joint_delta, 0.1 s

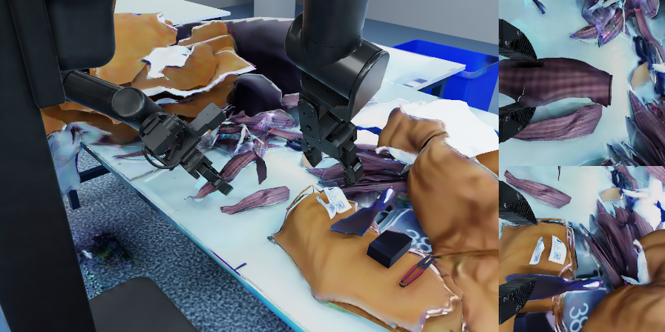R joints 1 -106 53 -124 -100 -1 -9, 297 -386 198, 44 21 -87, 10 -98 -18, 72. L joints 2 5 -64 -87 38 21 65, 248 -81 44, 63 1 -78, -12 -99 -11, 56. Camera -326 -849 657, 57 65 -51, 75 -66 0

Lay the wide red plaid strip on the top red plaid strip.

R500500500500500500500501 L501493496524493485492460
